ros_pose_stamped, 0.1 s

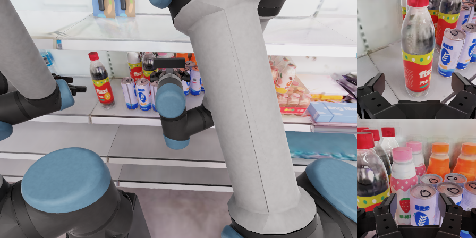R 477 98 154, 97 9 -24, 9 -100 0, 55. L 382 417 147, 71 -53 -47, -59 -80 0, 85. Camera -151 39 501, 73 3 -69, 5 -100 1
right_pose: {position: {x: 0.4772, y: 0.0981, z: 0.1542}, orientation: {x: -0.788, y: -0.035, z: -0.614, w: 0.029}}
right_gripper: {position: 0.0545}
left_pose: {position: {x: 0.3822, y: 0.4170, z: 0.1472}, orientation: {x: 0.815, y: -0.267, z: 0.487, w: 0.163}}
left_gripper: {position: 0.0849}

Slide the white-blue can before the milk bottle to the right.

right_pose: {position: {x: 0.4817, y: 0.0978, z: 0.1539}, orientation: {x: -0.788, y: -0.031, z: -0.614, w: 0.026}}
left_pose: {position: {x: 0.3822, y: 0.4170, z: 0.1473}, orientation: {x: 0.816, y: -0.266, z: 0.487, w: 0.162}}
left_gripper: {position: 0.0850}
